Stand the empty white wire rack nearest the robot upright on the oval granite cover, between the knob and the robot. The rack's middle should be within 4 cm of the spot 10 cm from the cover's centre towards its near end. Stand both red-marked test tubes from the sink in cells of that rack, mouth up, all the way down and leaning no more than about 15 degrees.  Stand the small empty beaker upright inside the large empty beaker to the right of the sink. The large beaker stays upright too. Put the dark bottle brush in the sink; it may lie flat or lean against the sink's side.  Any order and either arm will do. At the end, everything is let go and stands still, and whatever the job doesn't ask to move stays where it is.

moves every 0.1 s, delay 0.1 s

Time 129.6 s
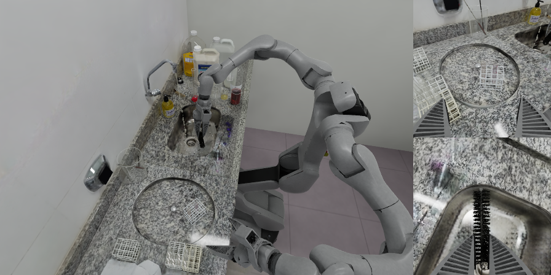C549 R492743462490597476403485481021e576642517 L513712315442564551567500575118e645658284

R495532509500492501500
R497533503499494501500
R498537501499495501500
R500540500500494501500
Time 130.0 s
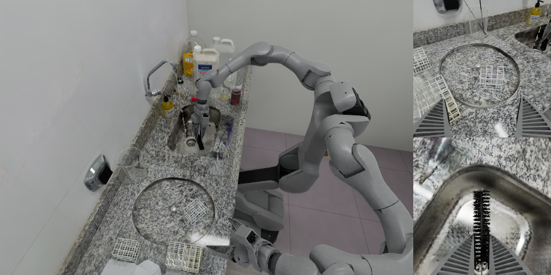C549 R489755466490596475406483471021e575649516 L513712315442564551567500575118e645658284

R500527499500496501500
R501527498500497500500
R499532499500497501500
R500537498500497501500e499529491
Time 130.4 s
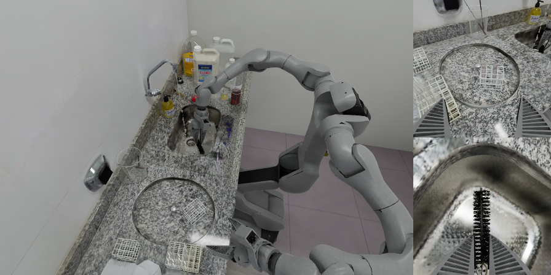C549 R489767466490596475408482466021e574656513 L513712315442564551567500575118e645658284

R501526499e500524493
R504523498
R503521499
R500519498
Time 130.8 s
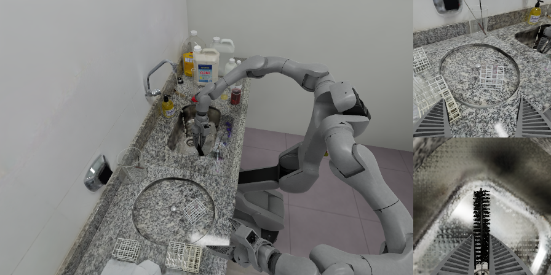C549 R489777466490596475409481464021e574664511 L513712315442564551567500575118e645658284

R500516498
R500512497
R500509497
R499508498
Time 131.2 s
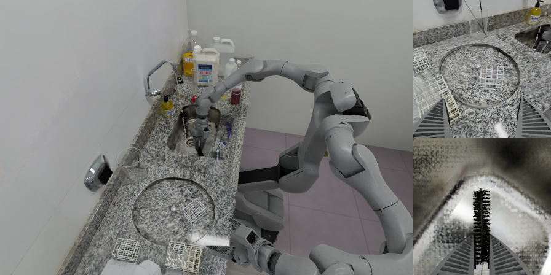C549 R489783466491596475409482464021e573668509 L513712315442564551567500575118e645658284

R499507498
R499506498
R499506498
R499506498
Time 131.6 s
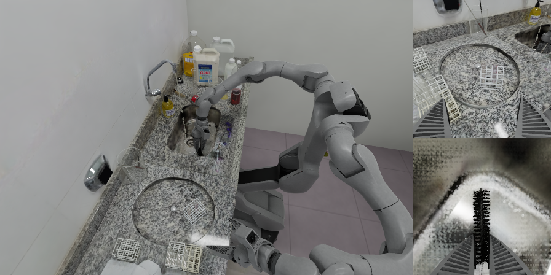C549 R489785466491596475409482464021e573670508 L513712315442564551567500575118e645658284

R499504498
R499502498
R498500498
R498500498
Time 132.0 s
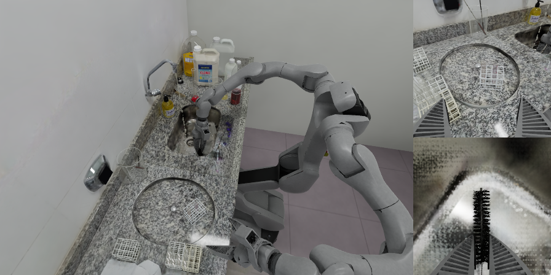C549 R489787466491596475409482464021e573671507 L513712315442564551567500575118e645658284

R499500498
hold
hold
R499500500499499500525
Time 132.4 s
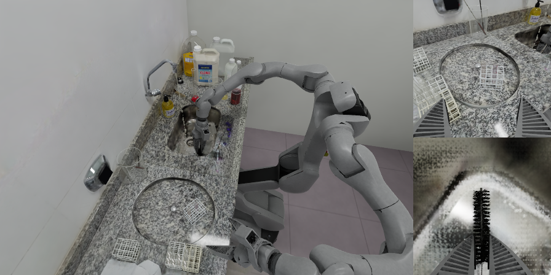C549 R489786466490596474409481464021e573671507 L513712315442564551567500575118e645658284

R500500500499499500525
R501501500500500500516
hold
R498500503
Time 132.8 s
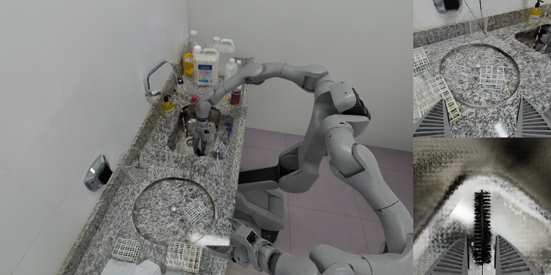C549 R489787465491596473409481463045e573671507 L513712315442564551567500575119e645658284

R498499503
hold
R502483504
R504467509
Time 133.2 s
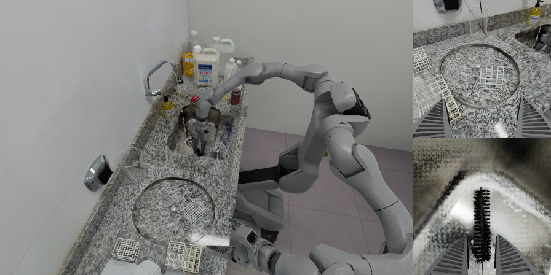C549 R489786465490596474409481463045e573670508 L513712315442564551567500575119e645658284

R503455513500503498500
R503452512500505497500
R502447510500509496500
R502442508500512494500
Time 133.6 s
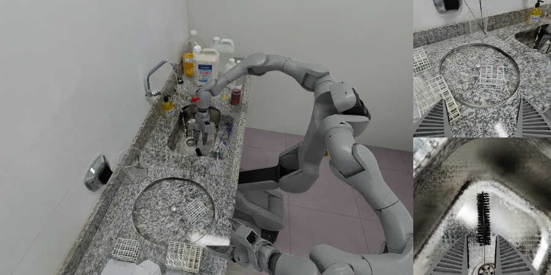C549 R491770470493596474407484467045e575660514 L513712315442564551567500575119e645658284

R502440507500514493500e502477506
R503440506499514492500e500477503
R504466505499509495500
R499487503500503499500
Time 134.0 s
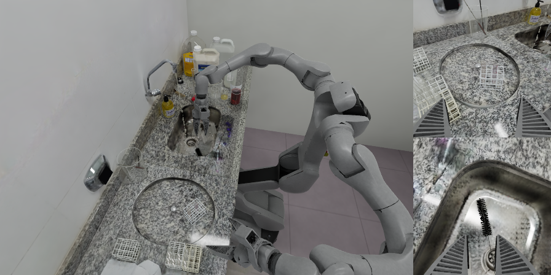C549 R493748472498597475402493483045e576651517 L513712315442564551567500575119e645658284

hold
hold
hold
hold
hold
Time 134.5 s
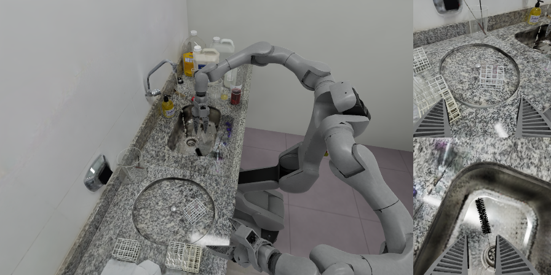C549 R493746472498597475401494485045e576650517 L513712315442564551567500575119e645658284

hold
hold
hold
hold
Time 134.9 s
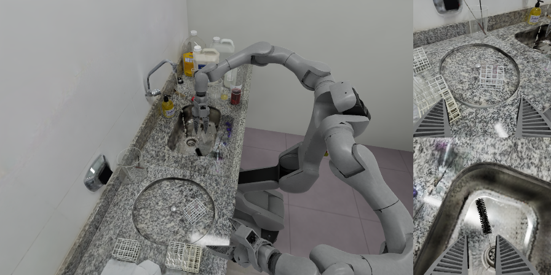C549 R493746472498597475401494485045e576650517 L513712315442564551567500575119e645658284

hold
hold
hold
hold
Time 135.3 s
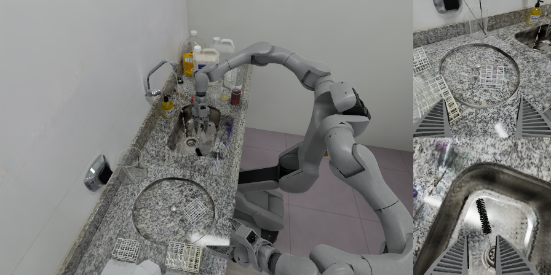C549 R493746472498597475401494485045e576650517 L513712315442564551567500575119e645658284

hold
hold
hold
hold
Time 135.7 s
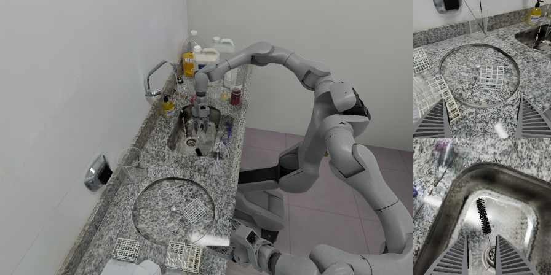C549 R493746472498597475401494485045e576650517 L513712315442564551567500575119e645658284

done
